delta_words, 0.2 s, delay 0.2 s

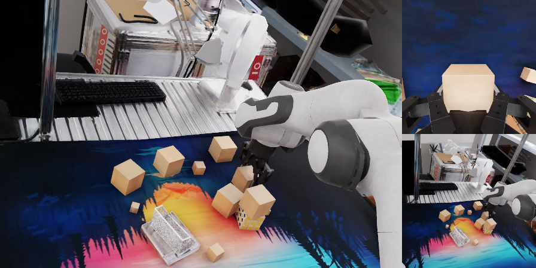R 380 776 930, 0 100 -3, 45 -2 -89, 57. Camera 822, 17 57 80, 96 -29 0

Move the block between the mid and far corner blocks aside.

R right 1 down 4 away 5 tipaway 1 close 40
